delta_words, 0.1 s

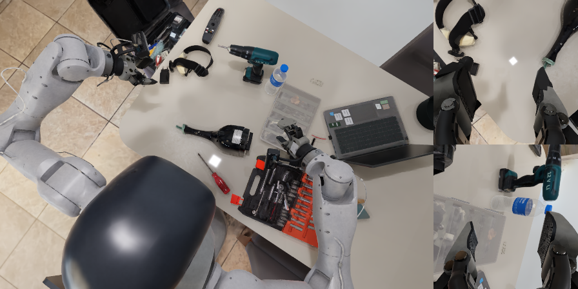R 217 843 198, -46 53 72, 1 -80 59, 71. L -221 798 381, 65 73 18, 31 -4 -95, 58. Camera 1086, 0 99 17, 100 0 0

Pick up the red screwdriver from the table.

R left 28 down 6 near 9 tipnear 1 ccw 8 tipright 5 close 1 L right 6 up 6 near 5 tipnear 2 cw 1 tipleft 3 close 1
